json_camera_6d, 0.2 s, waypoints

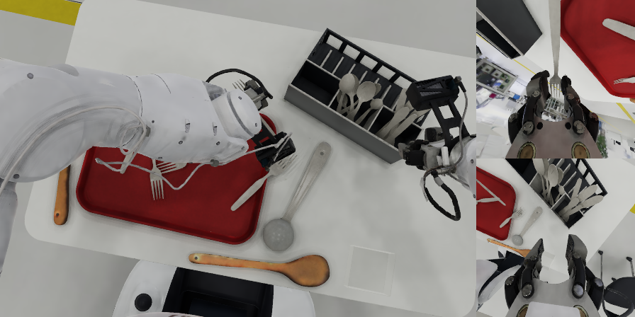R 309 -22 781, -16 -19 97, 97 -21 12, 45. L 19 -118 888, 18 -27 95, -83 47 29, 21. Camera 998, 0 -17 -99
{"right": {"position": [0.309, -0.022, 0.781], "rotation": [-0.185, -0.958, -0.217, 0.969, -0.214, 0.120], "gripper": 0.045}, "left": {"position": [0.019, -0.118, 0.888], "rotation": [0.528, 0.837, 0.142, -0.830, 0.474, 0.294], "gripper": 0.021}}

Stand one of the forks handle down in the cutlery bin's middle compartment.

{"right": {"position": [0.309, -0.023, 0.781], "rotation": [-0.187, -0.958, -0.218, 0.968, -0.217, 0.122], "gripper": 0.045}, "left": {"position": [0.069, -0.123, 0.859], "rotation": [0.317, 0.889, 0.329, -0.910, 0.188, 0.370], "gripper": 0.000}}
